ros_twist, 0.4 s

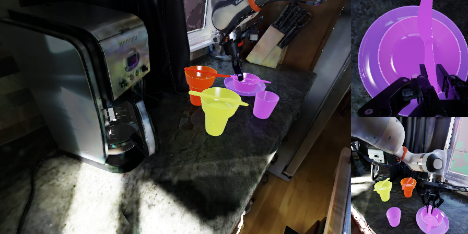R 555 -239 59, -39 -15 -91, -41 91 2, 20. Camera 258 540 422, 52 -60 -61, -75 -67 2

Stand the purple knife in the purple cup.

twist: {linear: {x: 0.000, y: 0.000, z: 0.057}, angular: {x: 0.00, y: 0.00, z: 0.00}}
gripper: {position: 0.000}
